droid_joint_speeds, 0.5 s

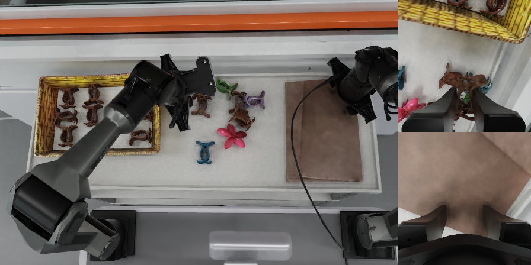R joints 5 103 -57 2 48 67, 311 -270 -60, 4 2 -100, 90 44 5, 51. L joints -32 95 -69 1 55 44, 302 105 34, 24 -12 -96, 95 22 21, 19. Camera 3 0 846, 25 8 -96, -2 -100 -9

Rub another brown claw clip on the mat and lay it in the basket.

[0.01, 0.00, -0.01, -0.01, 0.02, 0.01, 0.42, 0.84, 0.13, -0.19, -0.06, 0.30, 1.16, 1.00]
